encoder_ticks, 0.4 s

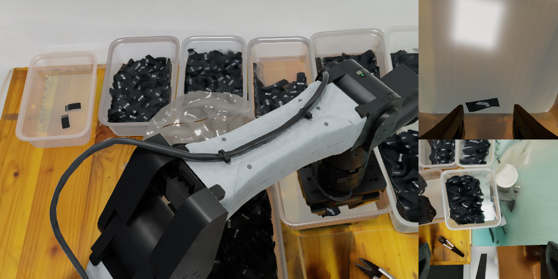R joints -12 77 98 -84 -7 -12, 276 -303 299, 46 3 -89, 3 -100 -1, 98. L joints -50 142 128 -75 2 -62, 306 -108 29, -3 -3 -100, 21 -98 2, 42. Camera -3 -1 703, 52 10 -85, 6 -100 -8
1910,2928,3164,1090,1967,1909,98,1483,3669,3500,1196,2075,1343,42

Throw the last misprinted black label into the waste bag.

1910,2928,3164,1090,1967,1909,98,1488,3655,3498,1179,2079,1365,43
